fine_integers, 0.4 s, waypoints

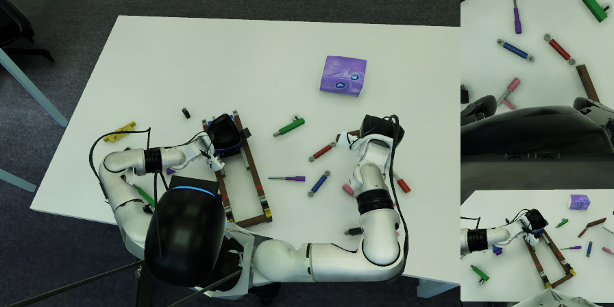R 314 -291 142, 1 29 -96, 100 -2 0, 87, tips -35 33 128, -37 134 123, -56 44 53. L 336 55 58, 23 12 -97, 44 -90 -1, 76, tips 31 39 122, 35 129 124, 53 40 49. Camera -98 -164 902, 42 21 -88, 20 -97 -14
31438,-29078,14179,-20864,-20442,-3080,8748,-3481,3272,12837,-3670,13410,12287,-5610,4393,5319,33568,5465,5850,-29699,-6953,-3903,7574,3120,3932,12233,3454,12897,12436,5268,4033,4868

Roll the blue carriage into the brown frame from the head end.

31433,-29076,14191,-20851,-20464,-3062,9346,-3468,3357,12855,-3653,13329,12305,-5609,4393,5315,30488,3884,5970,-29693,-6891,-4075,3163,3116,3949,12232,3455,12901,12436,5268,4033,4867
